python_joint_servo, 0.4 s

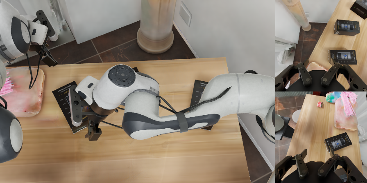R joints 146 -74 -90 -121 -75 121 -15, 408 160 180, 0 39 -92, 98 16 7, 88. L joints 11 24 -7 -102 -17 131 76, 685 306 184, 12 -28 -95, -87 -48 3, 87. Camera -31 -9 1274, 46 -1 -89, -2 -100 0
right.servo_j([2.546, -1.298, -1.574, -2.113, -1.308, 2.107, -0.255])
right.gripper.move(0.088)
left.servo_j([0.189, 0.425, -0.124, -1.778, -0.298, 2.282, 1.332])
left.gripper.move(0.087)

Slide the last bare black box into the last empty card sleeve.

finish()
